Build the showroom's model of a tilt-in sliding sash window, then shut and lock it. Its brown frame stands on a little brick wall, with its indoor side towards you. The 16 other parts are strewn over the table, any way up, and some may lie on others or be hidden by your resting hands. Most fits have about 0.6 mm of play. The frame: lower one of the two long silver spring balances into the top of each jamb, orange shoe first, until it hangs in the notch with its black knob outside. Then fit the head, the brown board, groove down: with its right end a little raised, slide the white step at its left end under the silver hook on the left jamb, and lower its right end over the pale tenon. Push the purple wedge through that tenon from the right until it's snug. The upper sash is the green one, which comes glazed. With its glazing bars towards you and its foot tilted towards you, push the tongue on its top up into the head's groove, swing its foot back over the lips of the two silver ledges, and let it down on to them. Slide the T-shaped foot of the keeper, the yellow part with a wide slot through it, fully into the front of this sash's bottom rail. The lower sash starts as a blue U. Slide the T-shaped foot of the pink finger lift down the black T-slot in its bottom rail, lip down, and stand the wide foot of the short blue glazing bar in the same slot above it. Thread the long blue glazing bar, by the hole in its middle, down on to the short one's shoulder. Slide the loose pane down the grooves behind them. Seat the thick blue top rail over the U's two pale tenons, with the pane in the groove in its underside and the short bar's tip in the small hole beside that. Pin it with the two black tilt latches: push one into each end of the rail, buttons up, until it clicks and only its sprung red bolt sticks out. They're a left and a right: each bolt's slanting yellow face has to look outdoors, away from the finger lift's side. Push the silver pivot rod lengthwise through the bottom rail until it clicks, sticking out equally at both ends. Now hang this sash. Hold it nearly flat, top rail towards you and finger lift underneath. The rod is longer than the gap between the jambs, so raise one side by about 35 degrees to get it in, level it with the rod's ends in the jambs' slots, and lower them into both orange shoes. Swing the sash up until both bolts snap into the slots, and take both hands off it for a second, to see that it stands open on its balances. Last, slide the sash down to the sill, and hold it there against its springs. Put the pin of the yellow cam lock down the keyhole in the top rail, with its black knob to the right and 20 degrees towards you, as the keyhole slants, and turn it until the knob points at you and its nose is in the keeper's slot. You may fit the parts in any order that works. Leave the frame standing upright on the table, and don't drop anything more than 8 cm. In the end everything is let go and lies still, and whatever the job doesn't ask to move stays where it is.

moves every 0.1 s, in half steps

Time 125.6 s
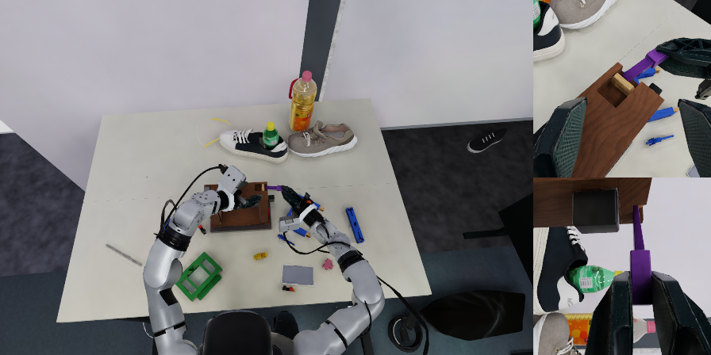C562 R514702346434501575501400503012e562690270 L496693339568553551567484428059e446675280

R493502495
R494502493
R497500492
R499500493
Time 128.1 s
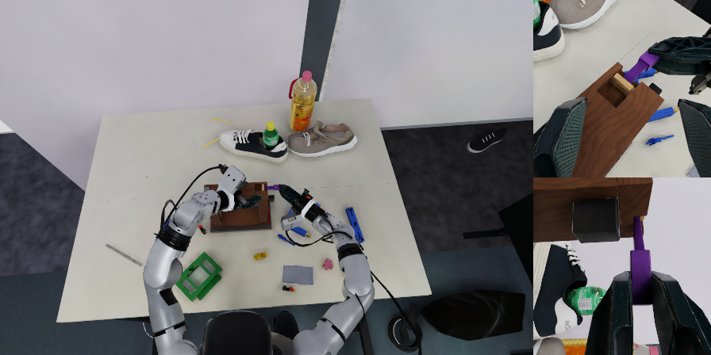C562 R512702347424500565502400503012e558692274 L496693339568553551567484428059e446675280

hold
R492500499
R490500498
R487500499
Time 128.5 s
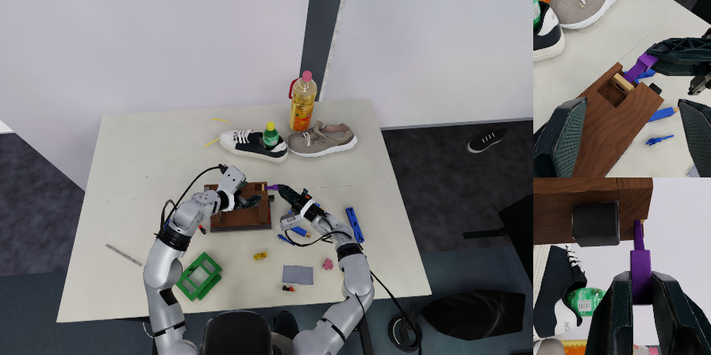C562 R511702347424500565502400502012e557692275 L496693339568553551567484428059e446675280

R487500501
R491500501
R496500500
R496500499498500499517
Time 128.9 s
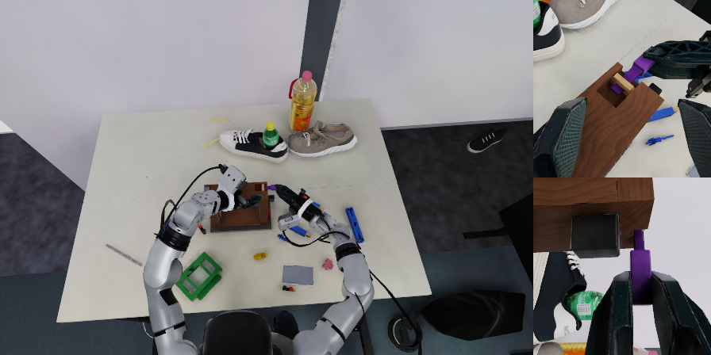C562 R510702347424501565501400503013e557692275 L496693339568553551567484428059e446675280

R500500500498500499517
R500498500500500500513
R501492503
R499492502
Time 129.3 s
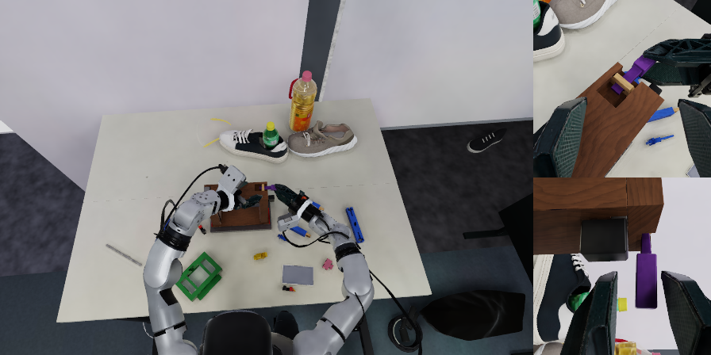C562 R509703346423502564500400504027e557692275 L496693339568553551567484428059e446675280

R502492501
R500494500
R500496500
hold
R516498502
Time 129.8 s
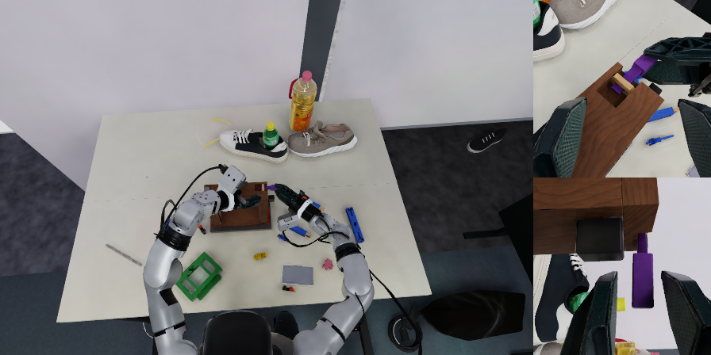C562 R510702346423501564501400503028e557692275 L496693339568553551567484428059e446675280

R532498502
R542500504
R540502501
R528502500
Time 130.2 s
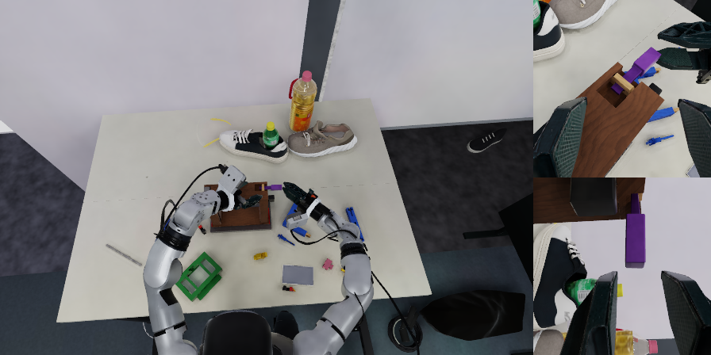C562 R516702347424501565502400503028e557692275 L496693339568553551567484428059e446675280

R510504497
R499504497
R498504499
R496504494498498499472
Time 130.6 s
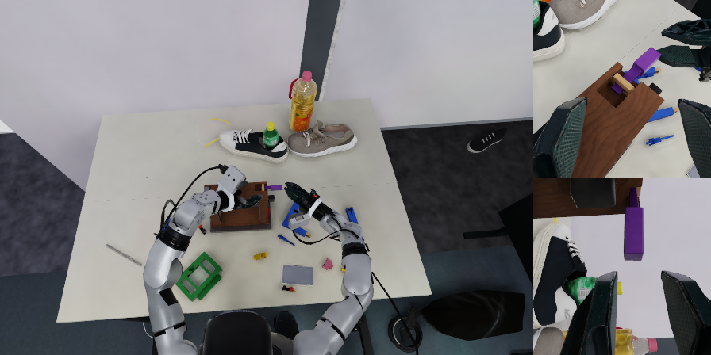C562 R517702347424501565502400503021e557692275 L496693339568553551567484428059e446675280

R493506491498498499472
R494506493498500499486
R497508497
R498506499
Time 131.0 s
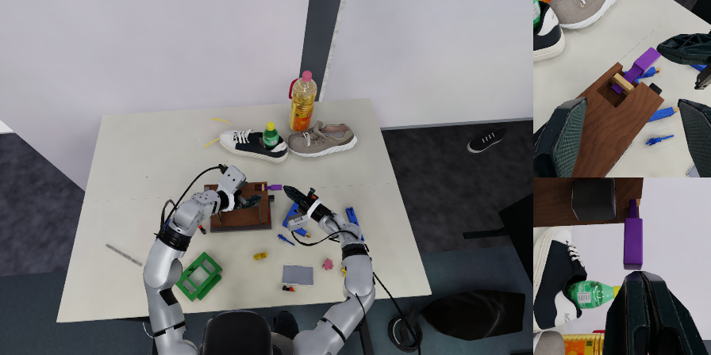C562 R516701346423501564501400503000e558692274 L496693339568553551567484428059e446675280

R494506500
R489506500
R489506500
R490506498
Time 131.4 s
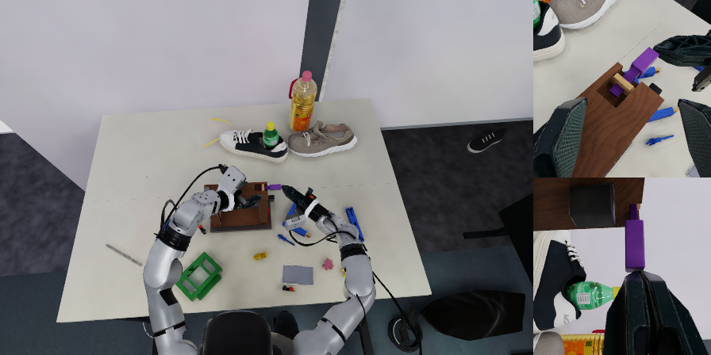C562 R514701346424500565501400502000e558691274 L496693339568553551567484428059e446675280

R491506496498498499500
R490506494497496501500
R490506494497494501500
R486506492497494501500
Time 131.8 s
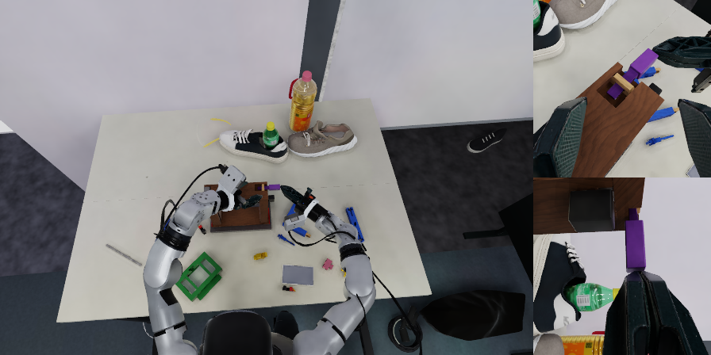C562 R514701346424500565502400502000e558691274 L496693339568553551567484428059e446675280

R484506491497494501500
R484506491497494501500
R486506492497494501500
R500506494
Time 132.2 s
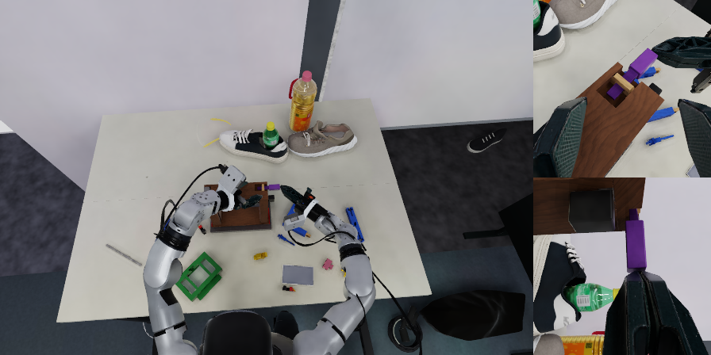C562 R514701346423500564502400503000e558691274 L496693339568553551567484428059e446675280

R510506496498496499500
R516506498
R513506501
R514504502500502500500
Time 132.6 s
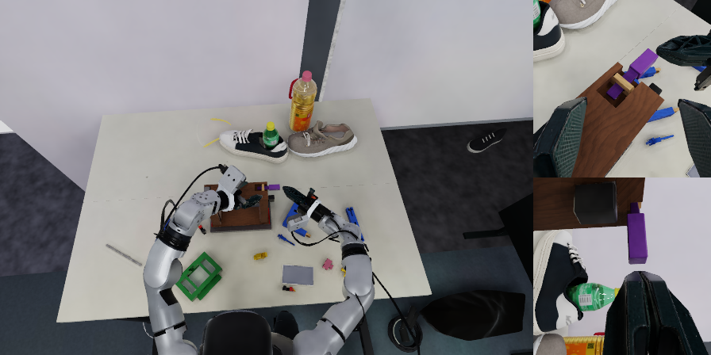C562 R516702346422500563502400503000e558692274 L496693339568553551567484428059e446675280

R514504502
R515504500
R521506502499502497500
R517506500
